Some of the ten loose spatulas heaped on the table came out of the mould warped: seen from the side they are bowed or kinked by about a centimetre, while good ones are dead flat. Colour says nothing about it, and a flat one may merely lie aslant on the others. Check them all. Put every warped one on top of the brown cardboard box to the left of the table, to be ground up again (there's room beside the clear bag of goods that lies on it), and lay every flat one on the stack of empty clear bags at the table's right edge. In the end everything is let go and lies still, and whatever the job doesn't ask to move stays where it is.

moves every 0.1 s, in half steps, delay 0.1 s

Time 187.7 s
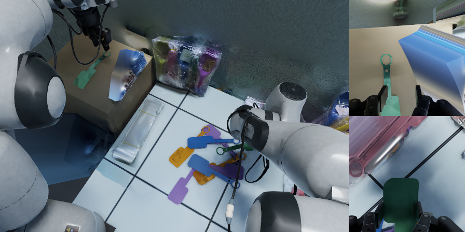C562 R579726335501600500537500407054e550586246 L436679413509599494581489443049e427584300

R533476411507460502490 L578494430505516503500
R529476412507462502490 L574494433506514504500
R529478412507462502490 L576496432506514504500
R529480412509460501490 L578498431506514504500
R526480415509462501490 L575498435506514504500
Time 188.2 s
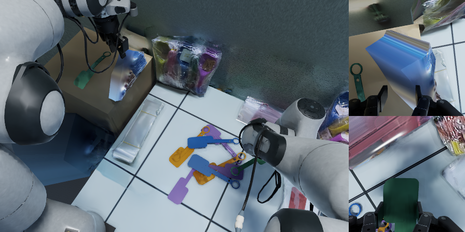C562 R585725325501600503556501417054e552583240 L450679406508599494575490435049e429582294

R528482415507462502490 L575500435506514504500
R526480415508462504490 L575500435506514504500
R525480418508464504490 L572500438506512504500
R528482419509464503490 L572506438506512504500
R529482418509462503490 L572512438506512504500
